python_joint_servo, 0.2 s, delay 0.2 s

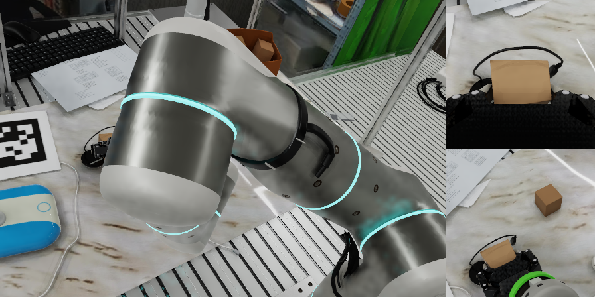R joints 69 -57 -33 137 14 121 51, 625 144 51, 68 -17 -71, -24 -97 0, 66. Camera -33 464 831, 49 -52 -70, -54 -81 23
arm.servo_j([1.197, -0.994, -0.579, 2.389, 0.236, 2.105, 0.896])
arm.gripper.move(0.066)

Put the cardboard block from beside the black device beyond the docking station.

arm.servo_j([1.244, -0.970, -0.580, 2.439, 0.262, 2.116, 0.899])
arm.gripper.move(0.026)
